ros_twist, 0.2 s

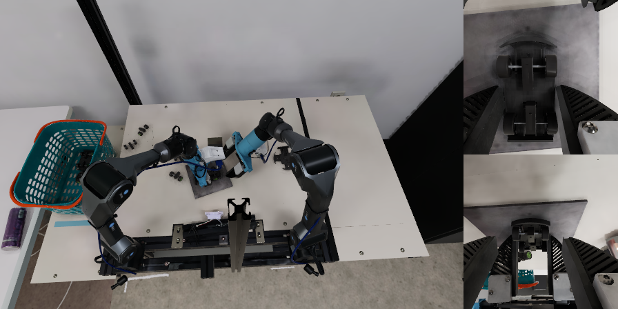R 279 -48 202, -15 61 -78, -98 -21 2, 67. L 263 31 164, 4 -21 -98, -98 -20 0, 49. Camera -172 -49 1061, 50 -2 -86, -5 -100 -1

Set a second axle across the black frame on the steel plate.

right_twist: {linear: {x: 0.016, y: -0.074, z: 0.002}, angular: {x: -0.15, y: -0.38, z: 0.40}}
right_gripper: {position: 0.068}
left_twist: {linear: {x: 0.001, y: 0.010, z: 0.078}, angular: {x: 0.00, y: -0.01, z: 0.04}}
left_gripper: {position: 0.036}
